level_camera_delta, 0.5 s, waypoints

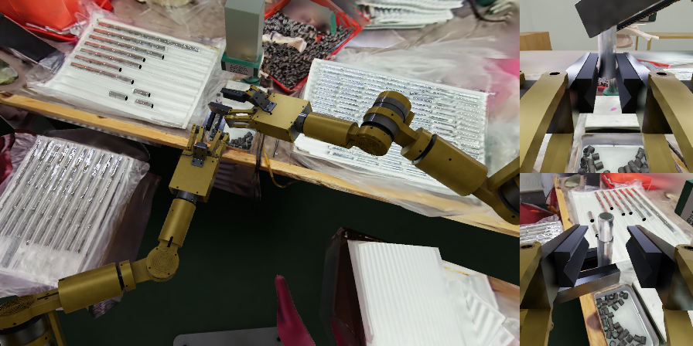R -58 711 499, -75 43 50, 56 0 83, 35. L -64 752 494, 26 2 97, 97 0 -26, 15. Camera 915, 4 91 41, 100 -5 0

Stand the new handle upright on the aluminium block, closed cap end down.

R499500498500500500470 L500500500500500500485
